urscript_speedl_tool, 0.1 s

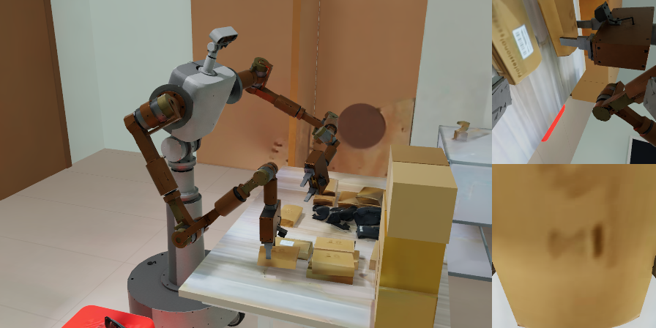R 82 820 1418, 2 100 -3, -22 -3 -97, 71. L 218 706 1639, -50 39 -78, -25 -92 -30, 67. Base. Camera 892, 0 34 94, 100 0 0

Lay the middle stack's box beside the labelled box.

speedl(in_tool([0.021, 0.008, 0.018, -0.02, 0.06, 0.01]), a=5) # right
rq_move(41) # right
speedl(in_tool([0.000, 0.000, 0.000, 0.00, 0.00, 0.00]), a=5) # left
rq_move(52) # left
set_base([0.000, 0.000, 0.00])
